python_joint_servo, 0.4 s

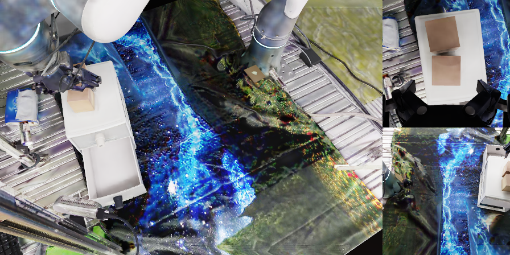R joints 13 -30 4 78 -15 9 128, 675 2 281, -8 -24 -97, -95 31 0, 95. Camera 614 504 895, -24 -39 -89, -88 47 3
arm.servo_j([0.226, -0.527, 0.069, 1.359, -0.254, 0.161, 2.229])
arm.gripper.move(0.095)

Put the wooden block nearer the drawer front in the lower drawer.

arm.servo_j([0.211, -0.544, 0.065, 1.440, -0.260, 0.257, 2.223])
